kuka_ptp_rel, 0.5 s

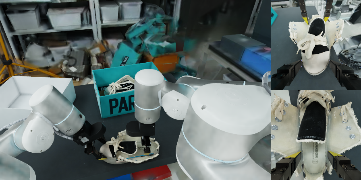R joints -85 81 -21 127 -107 14 58, 529 -173 43, 1 0 -100, 99 -14 1, 68. L joints 58 79 28 116 103 20 -33, 555 14 36, -6 -50 -87, -99 14 0, 78. Camera 1 4 761, 79 -19 -59, -23 -97 0

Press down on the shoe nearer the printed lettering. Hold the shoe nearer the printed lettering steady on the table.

R: PTP_REL {A1 0.66, A2 -0.29, A3 -1.08, A4 -0.65, A5 -0.95, A6 0.52, A7 0.02}
R: GRIP(65.6)
L: PTP_REL {A1 0.00, A2 0.03, A3 0.02, A4 0.03, A5 0.06, A6 0.06, A7 0.00}
L: GRIP(37.4)
